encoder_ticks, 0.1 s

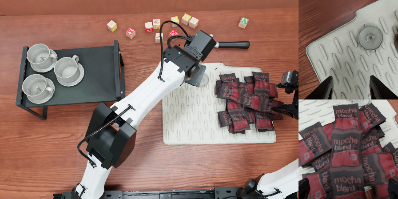R joints -39 110 84 -78 -38 -110, 300 -369 138, 26 58 -77, 91 -41 -1, 83. L joints -42 125 113 -55 -7 -15, 397 -81 145, 36 -17 -92, -43 -90 0, 38. Camera 25 36 895, 35 2 -94, -3 -100 -3
1606,3296,3004,1160,1619,793,83,1573,3472,3333,1419,1971,1877,38

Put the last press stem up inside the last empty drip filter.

1606,3296,3004,1160,1619,793,82,1546,3553,3414,1412,1964,1877,38
